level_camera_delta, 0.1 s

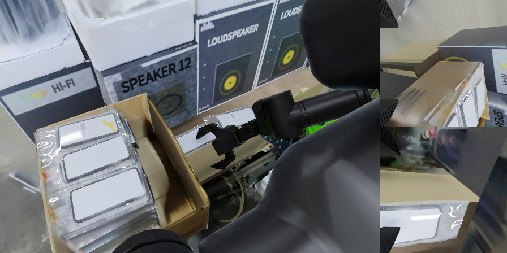R 30 774 488, -58 81 12, -46 -44 77, 108. L -418 525 49, 2 57 82, 100 -4 1, 108. Camera 778, -2 78 62, 100 2 0

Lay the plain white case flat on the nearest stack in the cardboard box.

R504477528477497498501
